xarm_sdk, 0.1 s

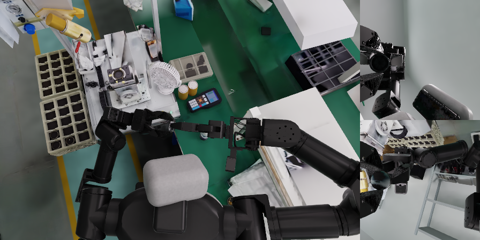R 292 8 530, 9 98 -20, -25 22 94, 33. L 291 20 525, -27 -82 51, -96 15 -25, 33. Camera 51 -18 1293, 33 1 -95, 6 -100 1
right.set_servo_cartesian([291.7, 7.8, 529.9, 101.8, 15.6, 177.7])
right.set_gripper_position(301)
left.set_servo_cartesian([290.9, 19.6, 524.7, -26.0, -55.2, 102.6])
left.set_gripper_position(301)

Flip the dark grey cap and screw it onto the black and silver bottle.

right.set_servo_cartesian([291.8, 7.8, 529.6, 101.9, 15.4, 177.7])
right.set_gripper_position(187)
left.set_servo_cartesian([290.9, 19.2, 524.8, -25.9, -55.3, 102.5])
left.set_gripper_position(456)
